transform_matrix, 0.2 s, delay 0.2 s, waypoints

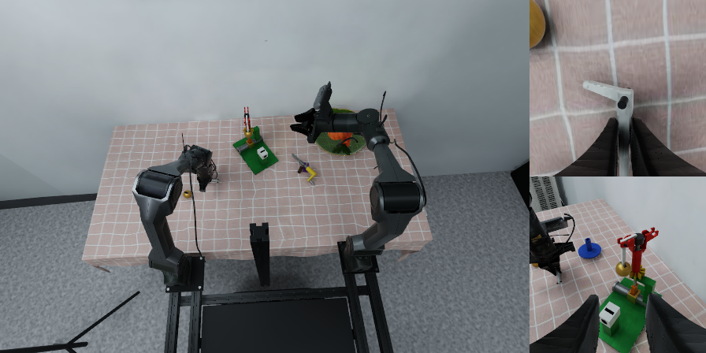R 372 -127 287, 39 82 -42, 90 -44 -1, 32. L 332 211 27, 11 8 -99, 98 -14 10, 7. Camera -187 8 1011, 46 -2 -89, -8 -100 -2
right matrix: 0.192 0.899 0.395 0.372 0.375 -0.439 0.816 -0.127 0.907 -0.008 -0.421 0.287; gripper: 0.032
left matrix: 0.133 0.985 0.111 0.332 0.986 -0.142 0.083 0.211 0.098 0.098 -0.990 0.027; gripper: 0.007

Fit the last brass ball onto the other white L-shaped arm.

right matrix: 0.194 0.897 0.397 0.372 0.386 -0.441 0.810 -0.127 0.902 -0.004 -0.432 0.288
left matrix: 0.141 0.985 0.102 0.328 0.985 -0.149 0.081 0.209 0.095 0.089 -0.991 0.017; gripper: 0.000
